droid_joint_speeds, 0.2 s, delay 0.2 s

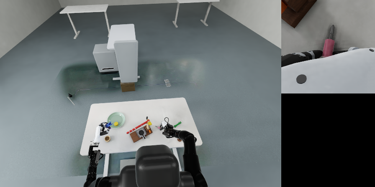R joints 81 -9 -48 58 -7 -21 -17, 499 -173 12, 12 59 -80, 88 -44 -19, 15, tips -26 119 184, -32 161 205, -38 125 157, -59 130 148, -79 136 140. L joints 0 19 -88 -73 84 5 -33, 452 316 246, 52 -85 4, 77 49 42, 26, tips 10 116 196, 12 177 203, 23 127 151, 45 133 146, 66 138 140. Camera -45 34 1238, 65 -2 -76, -5 -100 -2

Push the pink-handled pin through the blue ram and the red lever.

[0.21, -0.11, 0.00, 0.25, 0.00, -0.01, -0.07, 1.00, 0.000, 0.000, 0.000, 0.000, 0.000, 0.000, 0.000, 0.000, 0.000, 0.000, 0.000, 0.000, 0.000, 0.000, 0.000, 0.00, 0.00, 0.00, 0.00, 0.00, 0.00, 0.00, 1.00, 0.000, 0.000, 0.000, 0.000, 0.000, 0.000, 0.000, 0.000, 0.000, 0.000, 0.000, 0.000, 0.000, 0.000, 0.000]
